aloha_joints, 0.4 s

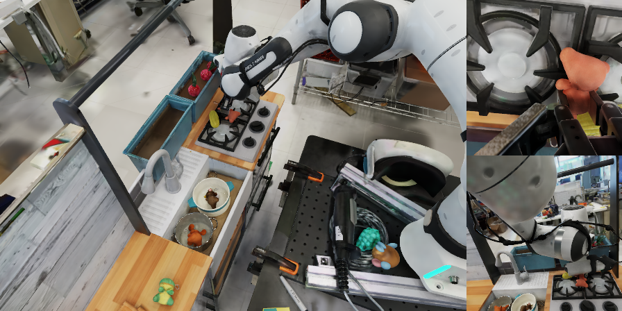R joints -41 73 16 -72 -18 152 -32, 660 -343 164, 17 0 -98, -17 98 -3, 26. Camera 286 422 1017, 25 -55 -80, -91 -41 0
[-0.711, 1.275, 0.273, -1.253, -0.319, 2.651, -0.557, 0.29]

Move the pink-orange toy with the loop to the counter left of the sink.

[-0.729, 1.142, 0.285, -1.366, -0.306, 2.626, -0.550, 0.00]
